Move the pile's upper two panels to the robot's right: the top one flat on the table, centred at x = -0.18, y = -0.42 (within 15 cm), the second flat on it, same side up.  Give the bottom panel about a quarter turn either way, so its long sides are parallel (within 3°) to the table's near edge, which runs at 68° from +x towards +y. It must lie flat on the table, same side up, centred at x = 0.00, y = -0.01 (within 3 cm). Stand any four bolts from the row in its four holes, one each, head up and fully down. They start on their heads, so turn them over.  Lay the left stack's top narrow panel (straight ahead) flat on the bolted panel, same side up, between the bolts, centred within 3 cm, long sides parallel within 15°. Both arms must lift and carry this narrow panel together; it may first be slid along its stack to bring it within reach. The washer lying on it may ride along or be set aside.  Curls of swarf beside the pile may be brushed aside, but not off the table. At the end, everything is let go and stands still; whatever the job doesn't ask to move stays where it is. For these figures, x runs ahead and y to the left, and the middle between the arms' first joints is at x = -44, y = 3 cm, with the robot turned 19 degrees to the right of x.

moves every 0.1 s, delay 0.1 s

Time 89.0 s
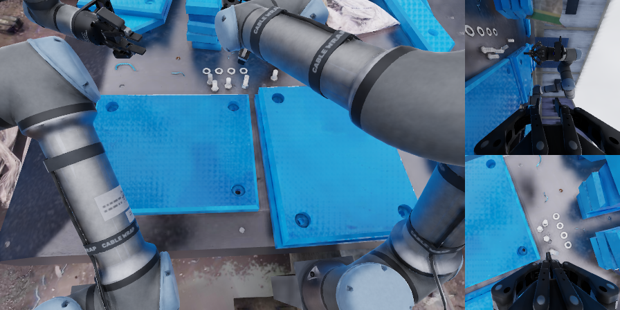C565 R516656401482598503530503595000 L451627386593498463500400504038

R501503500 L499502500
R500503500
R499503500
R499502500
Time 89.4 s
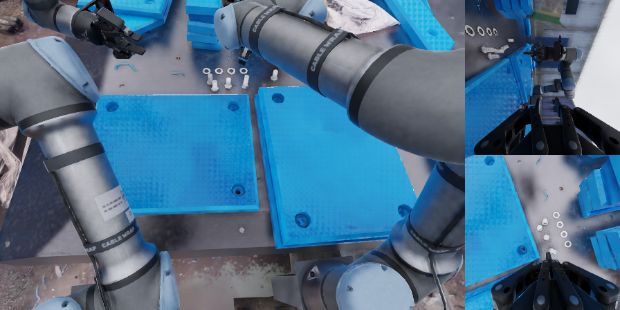C565 R517656401483599502530503595000 L451628386593498463500400504038

hold
hold
hold
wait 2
R503505502500500498514
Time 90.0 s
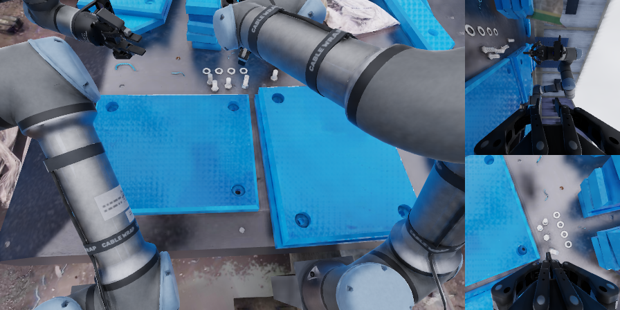C565 R516657401484599502530503595000 L451628386593498462499400504038

R506511504499499496509
R514525510497498490535
R521537515495497484535
R524546516494497483540
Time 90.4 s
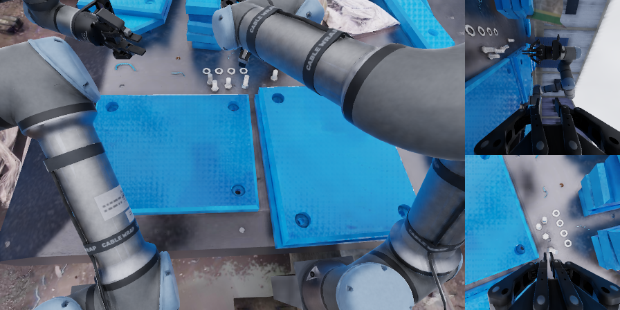C565 R518659402487599501529503596010 L451628386593498462499400504038

R524552516494497482539
R519551511495498487531
R513548507497499491517
R508541503498499495506
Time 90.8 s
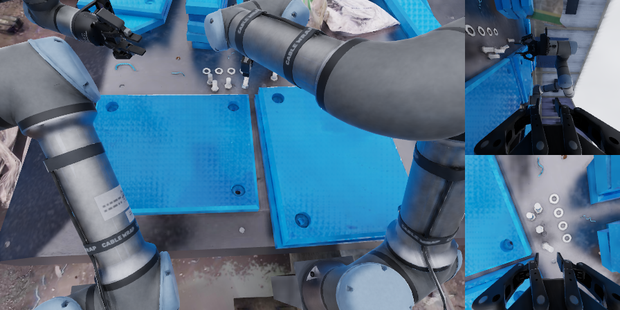C565 R523671406501600496528504596046 L451628386593498462499400504038

R504535501
R503529499
R502524498
R501517496500500500491
